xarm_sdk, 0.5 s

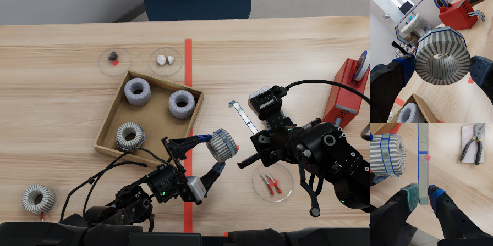R 250 -135 194, 39 24 -89, 52 -86 -1, 10. L 247 -49 134, 57 -82 -1, -62 -42 -66, 62. Camera -1 -11 865, 39 3 -92, 2 -100 -3
right.set_servo_cartesian([249.9, -135.0, 193.8, -179.5, -27.4, 30.8])
right.set_gripper_position(92)
left.set_servo_cartesian([246.6, -48.7, 134.4, -90.8, -48.8, -144.7])
left.set_gripper_position(568)

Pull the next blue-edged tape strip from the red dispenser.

right.set_servo_cartesian([245.8, -117.5, 195.7, -179.8, -28.4, 34.2])
right.set_gripper_position(37)
left.set_servo_cartesian([246.7, -48.8, 134.3, -90.8, -48.8, -144.7])
left.set_gripper_position(425)
